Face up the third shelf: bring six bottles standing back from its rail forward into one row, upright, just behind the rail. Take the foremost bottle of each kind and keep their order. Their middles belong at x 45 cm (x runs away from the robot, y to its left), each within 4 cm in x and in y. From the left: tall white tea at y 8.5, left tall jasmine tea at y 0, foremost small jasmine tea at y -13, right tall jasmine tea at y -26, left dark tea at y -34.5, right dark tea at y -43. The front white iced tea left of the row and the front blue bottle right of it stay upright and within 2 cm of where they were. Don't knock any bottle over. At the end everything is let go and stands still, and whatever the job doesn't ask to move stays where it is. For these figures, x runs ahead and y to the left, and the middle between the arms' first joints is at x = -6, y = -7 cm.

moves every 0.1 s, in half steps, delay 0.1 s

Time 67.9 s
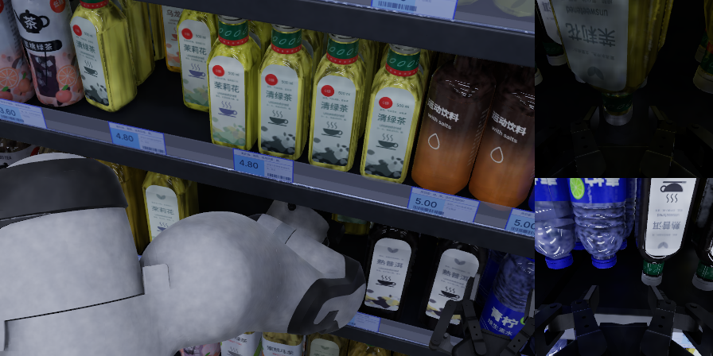C544 R572663372534476591406501535056e560570262 L536659446550462578417503555056e466600320

L526518514
L525518513
L525518511
L522518510
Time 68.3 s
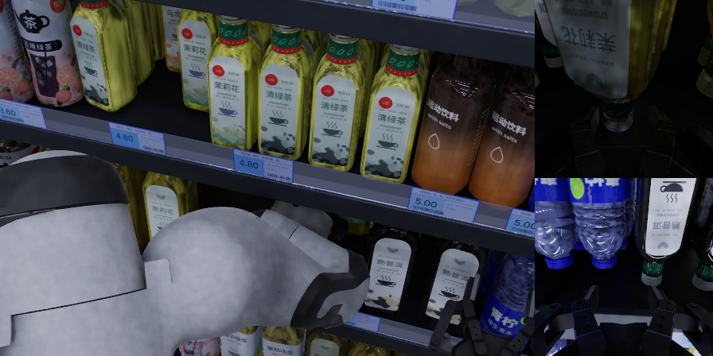C544 R572663372534476591406501535056e560570262 L537659447550462578417503555056e466600321

L521518508
L519518507
L518518505
L517518503
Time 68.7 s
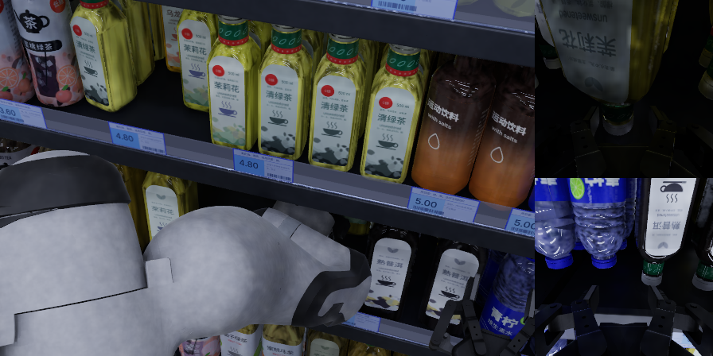C544 R572663372534476591406501535056e560570262 L537659448550462578417503555056e466601322

L517518503
L516514501
L512510503503500501460
L509504505503500501460
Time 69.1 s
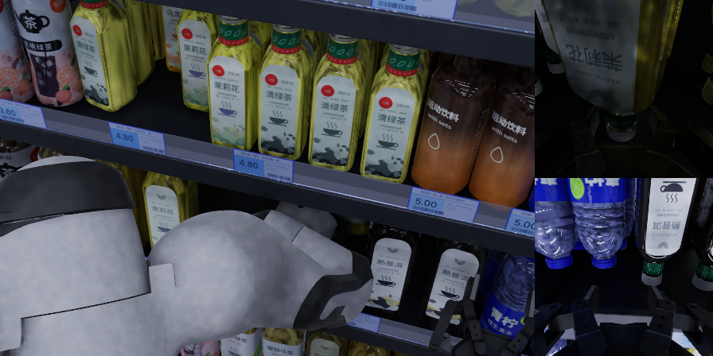C544 R572663372534476591406501535056e560570262 L539661448551462577417502556052e466603322

L504498505500500500460
L500496504500500500460
L499492503500500500466
L498492501500500500467
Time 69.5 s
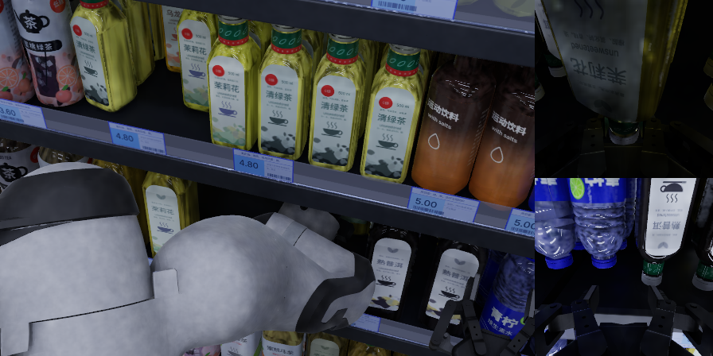C544 R572663372534476591406501535056e560570262 L540662448551461577417501556033e467605323

L498484501502500499467
L498476501504500498467
L498476501
L498476501
L498476501
L498476501
L498476501
L500476500
L499478498
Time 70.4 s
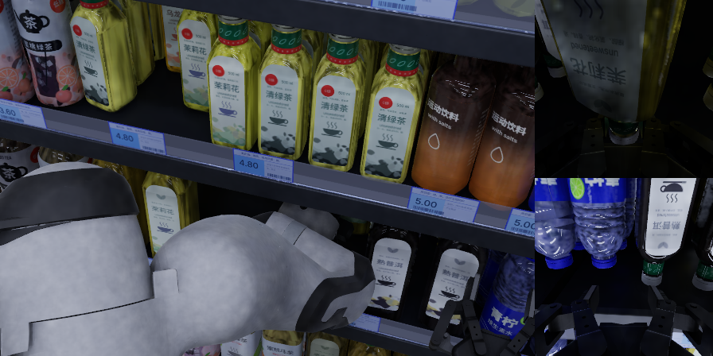C544 R572663372534476591406501535056e560570262 L539662449551462577417501555033e467605323

L501478497
L502482495
L501486493
L501492493
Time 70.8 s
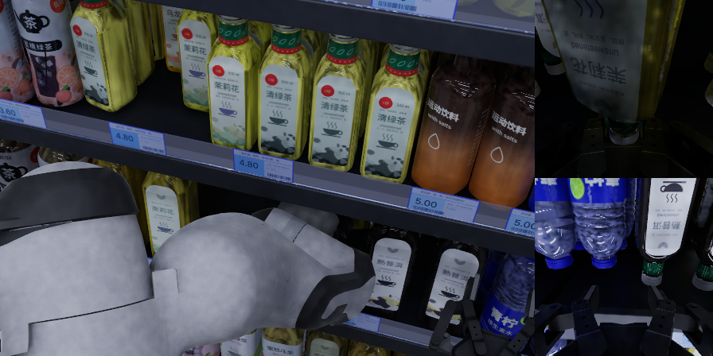C544 R572663372534476591406501535056e560570262 L540660449551461577417501555032e467605323

L498494495
L495496498
L494496501
L494496501
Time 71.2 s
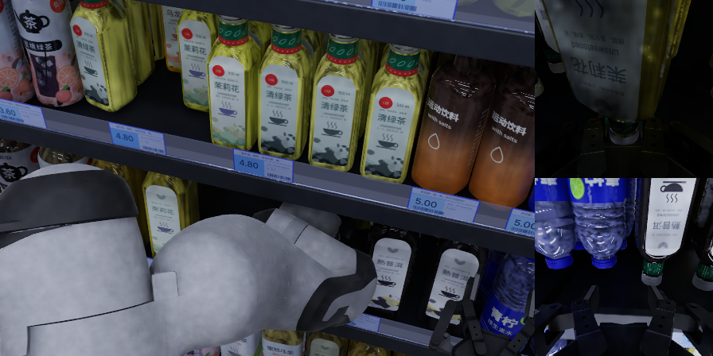C544 R572663372534476591406501535056e560570262 L540660448551460576417500556032e467604322

L494498501
L494498501
L496500500
hold
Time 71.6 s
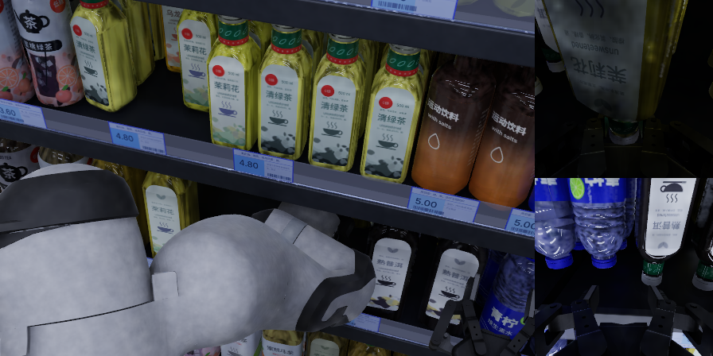C544 R572663372534476591406501535056e560570262 L540659448551460576417500556032e467604322

hold
hold
hold
hold
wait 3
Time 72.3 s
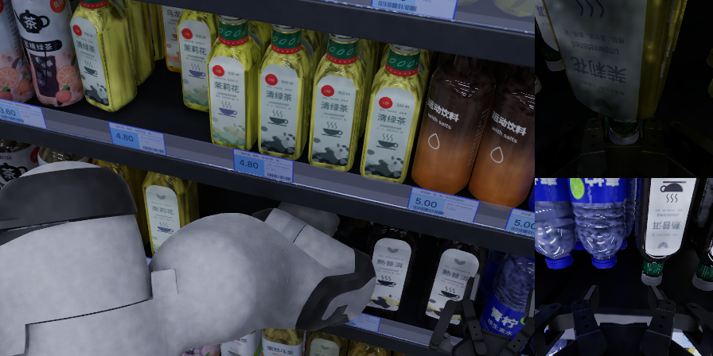C544 R572663372534476591406501535056e560570262 L540659448551460576417501555032e467604322

hold
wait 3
L492502488502502499490
L486506474500504500490
L476504447500510500490
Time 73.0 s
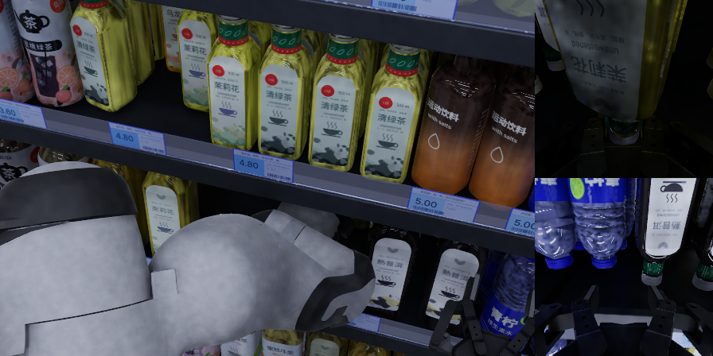C544 R572663372534476591406501535056e560570262 L539659448551459576417501556032e467603321

L471502426498514501490
L466498406498518501490
L464494398499522503490
L471492417500518504490
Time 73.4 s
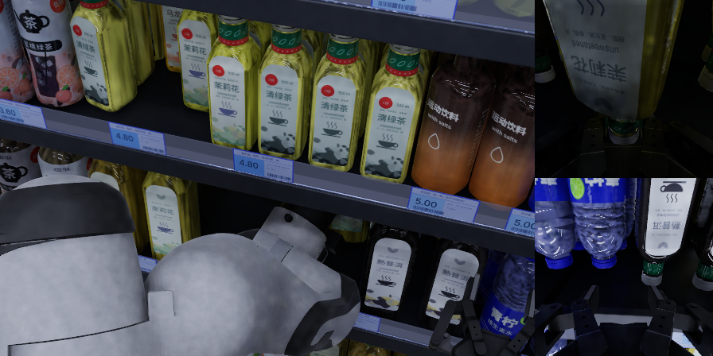C544 R572663372534476591406501535056e560570262 L534660437554459573421503561032e466601315

Re500500500 L480490447500512504490e490464467
L477488449500512504490
L473484440499516503490
L474486444499516503490
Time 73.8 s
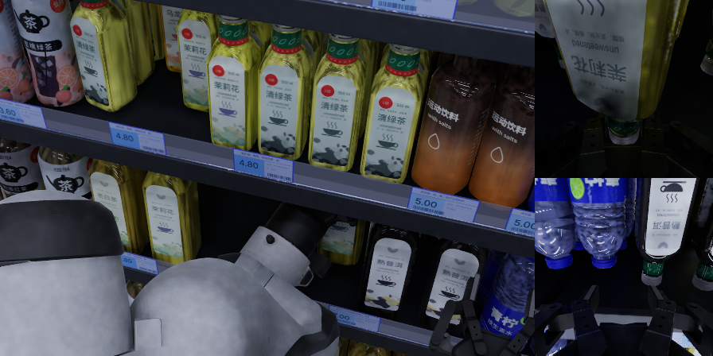C544 R572663372534476591406501535056e560570262 L531660428559459569424502565032e465597308

Re500500500 L482490455497512503490e488464479
L483492448497510503490
L482490447499510503490
L482488451499510503490
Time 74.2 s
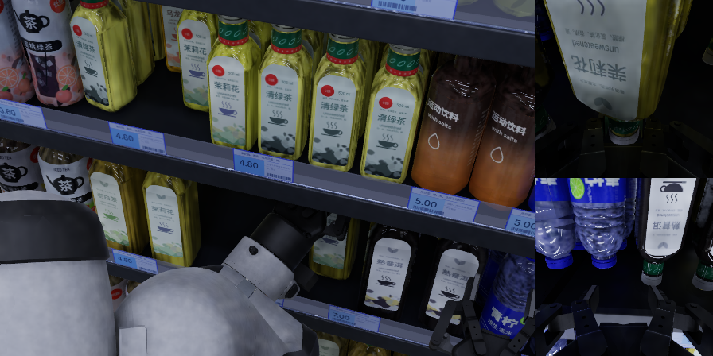C544 R572663372534476591406501535056e560570262 L528659420562460567428503569032e463593304

L483490453499510503490
L485492456499508503490
L489492466499508503490
Re500500500 L495492478e491476500
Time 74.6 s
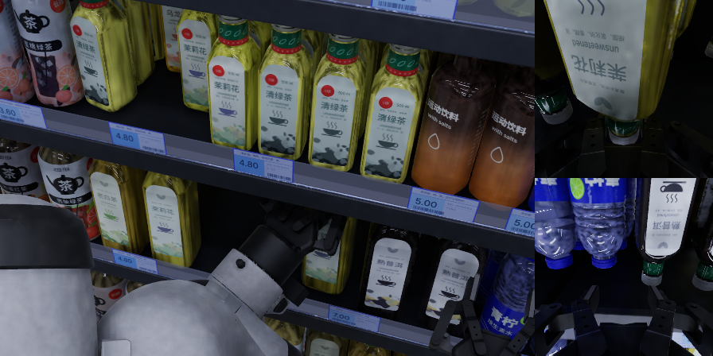C544 R572663372534476591406501535056e560570262 L525659413565461565430503571032e462591301

L496496486
L498498490
L498498496
L500504500
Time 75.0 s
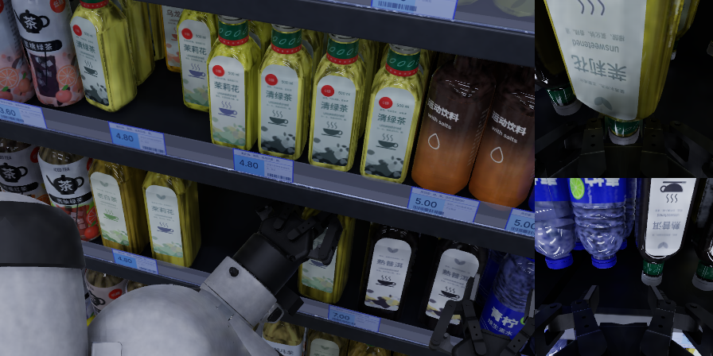C544 R572663372534476591406501535056e560570262 L524660411566461565431503572032e461589300

L502508504
L502512505
L502518505499502503490
Re500500500 L503518507e503498521
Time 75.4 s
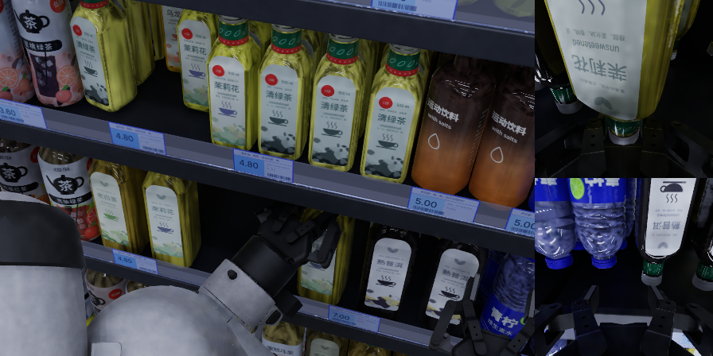C544 R572663372534476591406501535056e560570262 L524660410566461564431503573032e461589300

L503522507498500505490
L503522507496500506490
L504522509496500506490
L505522506497500508490
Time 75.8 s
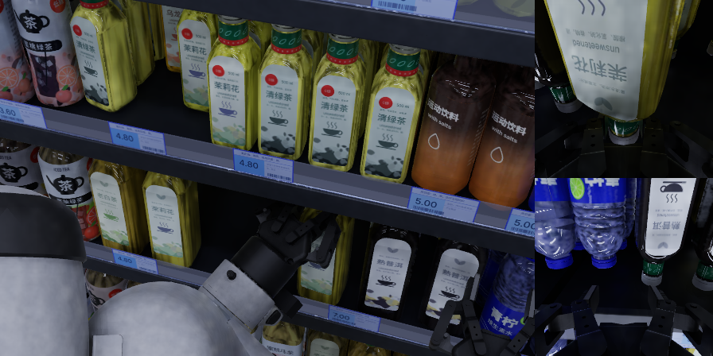C544 R572663372534476591406501535056e560570262 L523660410566460564431504573032e461588301

L505522506499500507490
L506522504499500507490
L506522504499500507490
L504522505499500507490
L504522505499500507490
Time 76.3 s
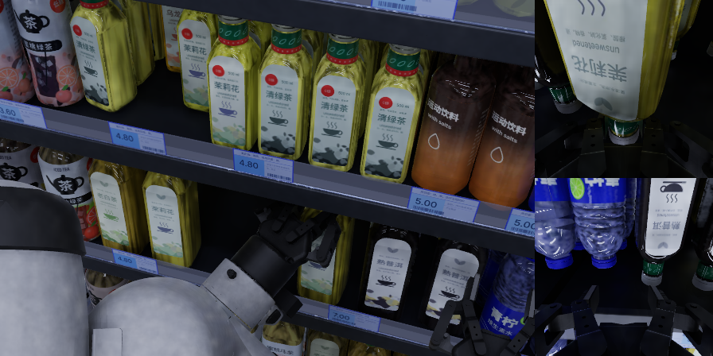C544 R572663372534476591406501535056e560570262 L524660410566461564432503573032e461588302

L502522504
L502520504
L501520502
L498520501
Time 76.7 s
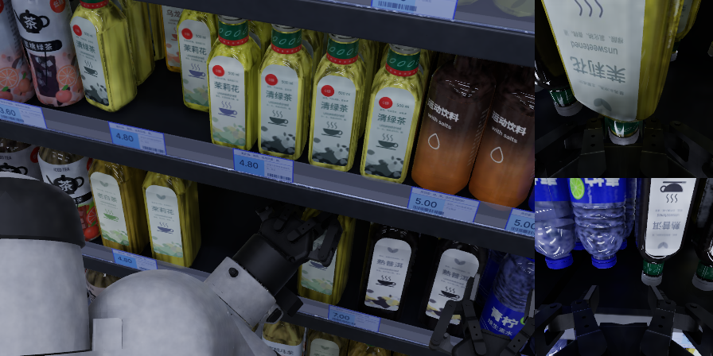C544 R572663372534476591406501535056e560570262 L524660411566461564431502573032e461587303

L498520501
L496520502
L496520502
L496514502498500501524
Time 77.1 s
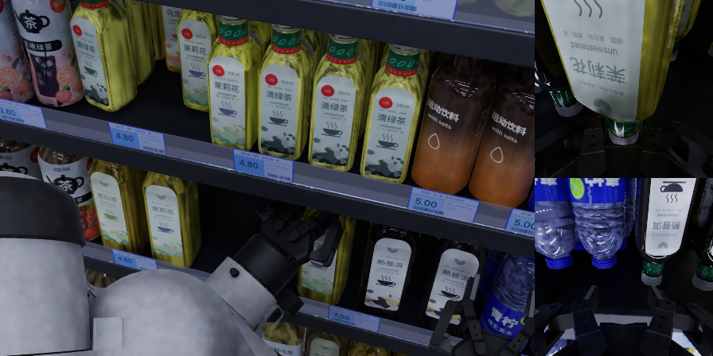C544 R572663372534476591406501535056e560570262 L525660411566461564431502573032e461587303

L496510502500500500524
L496504502500500500524
L498498501500500500516
L491492491502502499507
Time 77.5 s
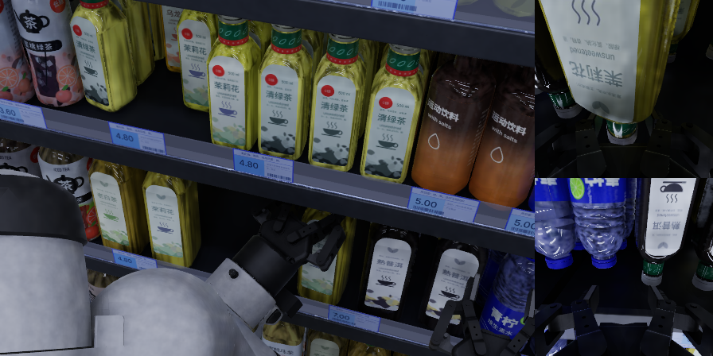C544 R572663372534476591406501535056e560570262 L524661411566462564431502572056e461588303

L483490481
L465490466
L450488448
L444484455499504498500
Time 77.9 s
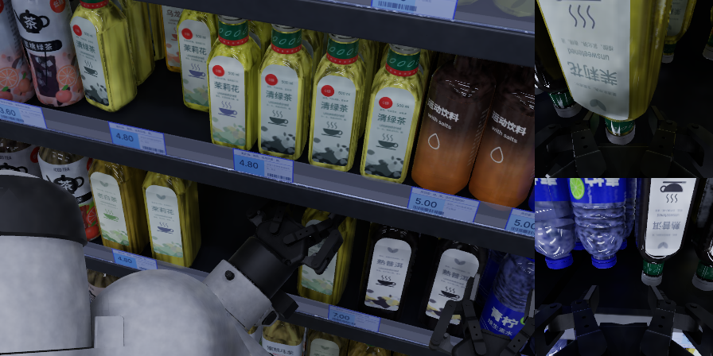C544 R572663372534476591406501535056e560570262 L522662409567462564431501573056e461587302

L446482468498506496500
L440478503491514500500
L436478533488520503500
L436480562483518512500
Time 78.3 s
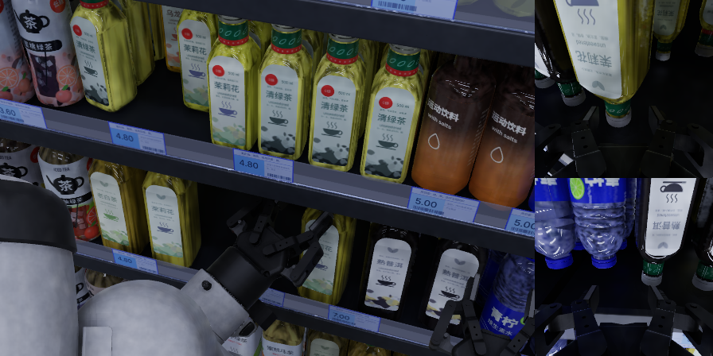C544 R572663372534476591406501535056e560570262 L515663407571465562434500575056e460585301

L437482579479512516500
L451486571481506515500
L473494576481496511500e500502496
L492500578484486507500e505514496
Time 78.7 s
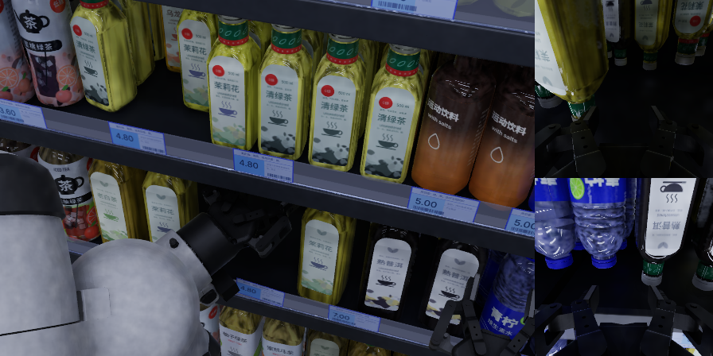C544 R572663372534476591406501535056e560570262 L507662419576477561437500578056e460584305

L507504578487484506500
L521510585493480503500
L526516596496478502500
L525518598500476500500e527562525
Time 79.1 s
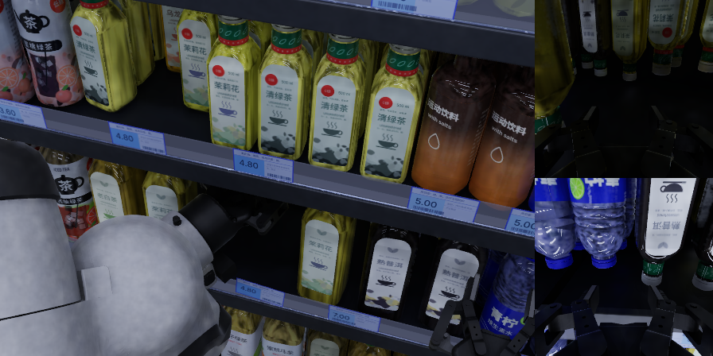C544 R572663372534476591406501535056e560570262 L507664429570483569430502571056e461584308

L523522595504474498500e529570526
L524524581507476497500
L524526566507480497500
L522524549505484498500
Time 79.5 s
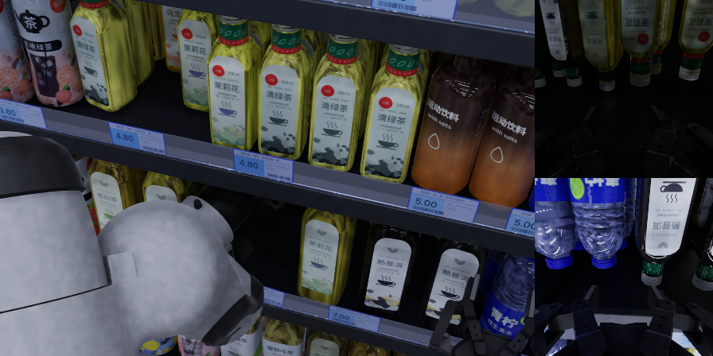C544 R572663372534476591406501535056e560570262 L508667442561482577422501562056e463589313

L519520542505486496500
L517514536505488496500
L515510533505490496500
L514510531505490496500
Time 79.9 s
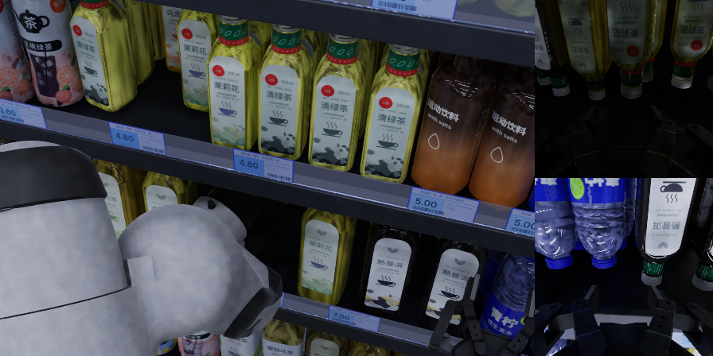C544 R572663372534476591406501535056e560570262 L509669447556480580418501557056e465594317

L512508527505492496500
L512508525505492496500
L513508525505492496500
L512508521505492496500
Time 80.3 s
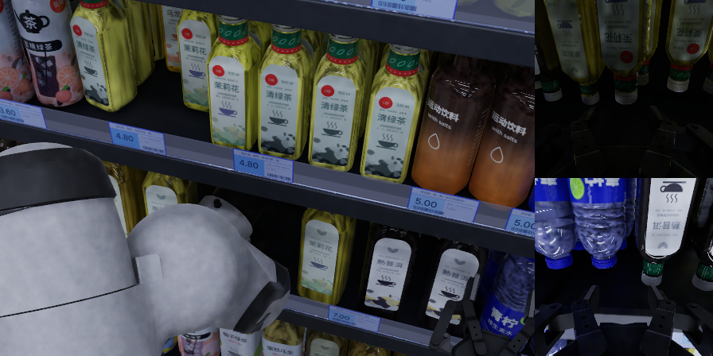C544 R572663372534476591406501535056e560570262 L510671450553478582416500554056e465596319

L512506517503494497500
L511504510
L511500506
L511498504
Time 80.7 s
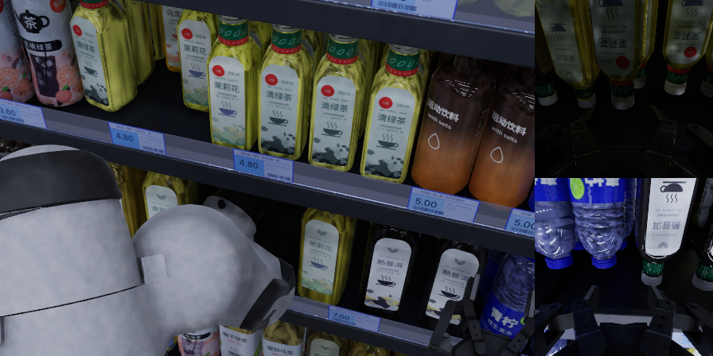C544 R572663372534476591406501535056e560570262 L510671451552477583415500553056e466598320

L511498504
L510498502
L507498501
L503496501
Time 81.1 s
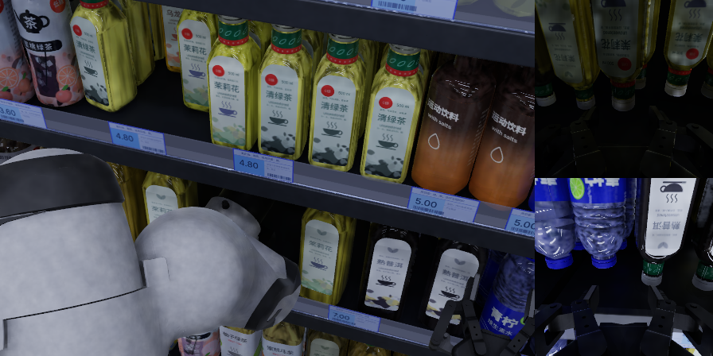C544 R572663372534476591406501535056e560570262 L511672452550477583414501552056e466599320

L500496500
L499494498
L500496496
L500498496
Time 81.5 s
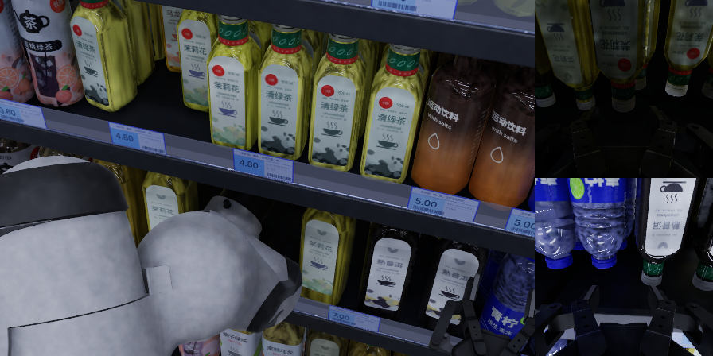C544 R572663372534476591406501535056e560570262 L511671452550476583415500552056e466600319

hold
hold
L496500500
L496500500
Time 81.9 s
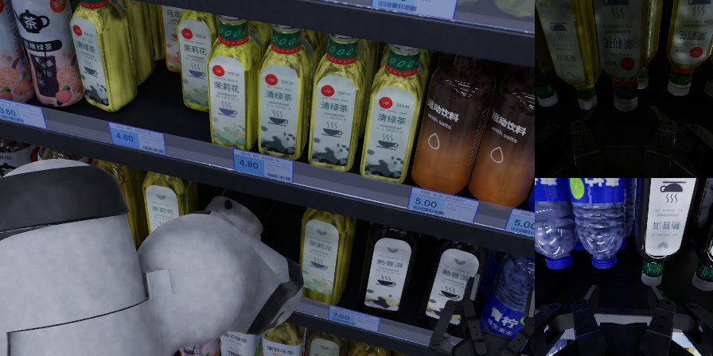C544 R572663372534476591406501535056e560570262 L512671452551476583415500552056e466600319

L496500500
L496500500
L496500500
hold
hold
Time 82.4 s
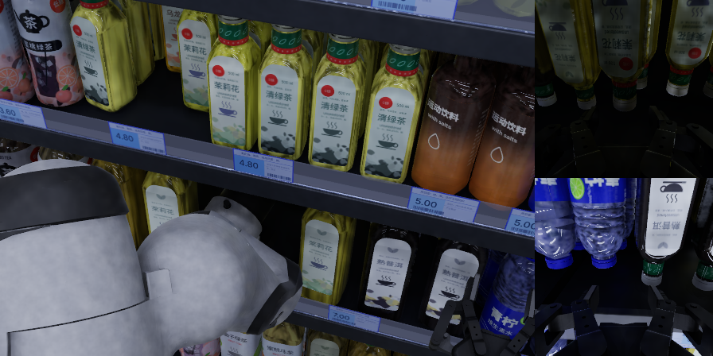C544 R572663372534476591406501535056e560570262 L511671452550476583415501552056e466600319

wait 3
L507498510
L514500522
L523502536
L530506548498502501500
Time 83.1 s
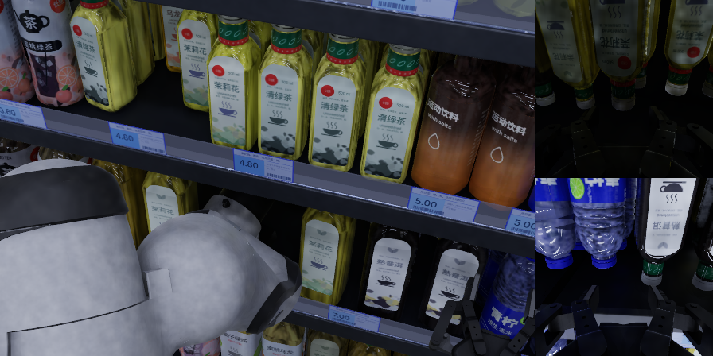C544 R572663372534476591406501535056e560570262 L511671453550476583415501552056e466601320

L534510555
L535512557
L530512546
L526512539
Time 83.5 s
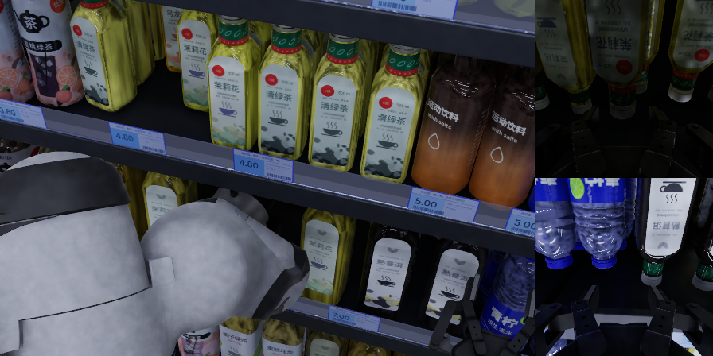C544 R572663372534476591406501535056e560570262 L514671458550476583415503552056e466602323

L526512534
L523512527
L522510525
L520508524
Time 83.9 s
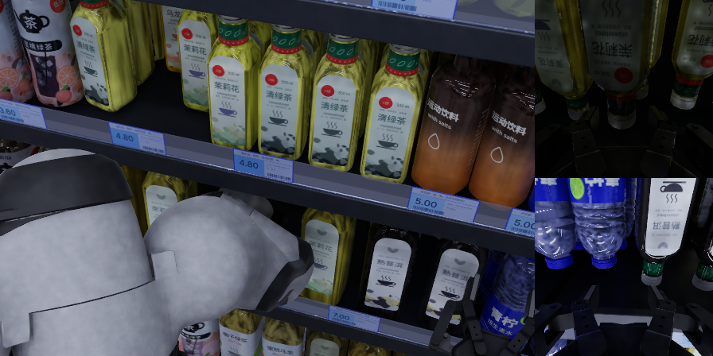C544 R572663372534476591406501535056e560570262 L516671461550476583415503552056e466603325

L520508524
L517508523
L516506521
L513506518
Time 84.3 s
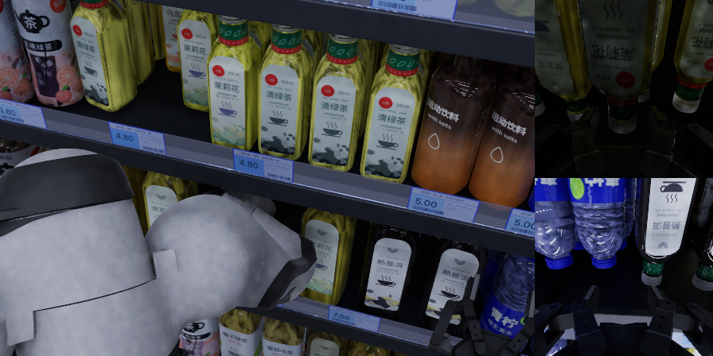C544 R572663372534476591406501535056e560570262 L517671462550476583415503552056e466604326

L512506517
L512506517
L514506516
L511504515
